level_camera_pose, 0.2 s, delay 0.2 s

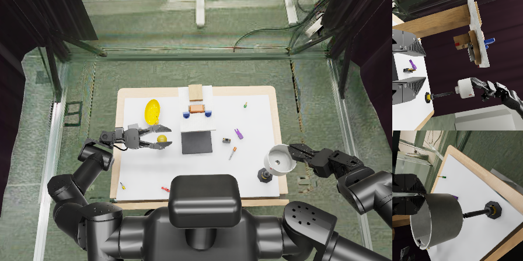R 361 1049 302, -45 72 54, -76 1 -65, 5. L -101 1140 380, 99 5 9, 8 22 -97, 41. Camera 1334, 1 94 34, 100 -1 0
R590762326455572554424501435005 L475785345599505509508522403041

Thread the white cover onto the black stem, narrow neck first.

R590764323457572555422501438000 L475785345599505509508522403042
